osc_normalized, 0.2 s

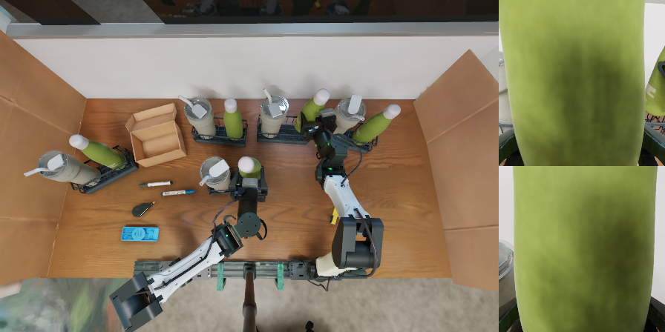R 550 -222 255, 97 24 -7, 24 -97 2, 69. L 325 1 292, 100 -7 -7, -6 -100 6, 69. Camera 149 2 981, 27 0 -96, 0 -100 0

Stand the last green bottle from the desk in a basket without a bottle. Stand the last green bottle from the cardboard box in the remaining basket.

[0.000, -0.002, -0.003, 0.000, 0.000, 0.000, 0.35, 0.006, -0.006, -0.010, 0.000, 0.000, 0.000, 0.38]
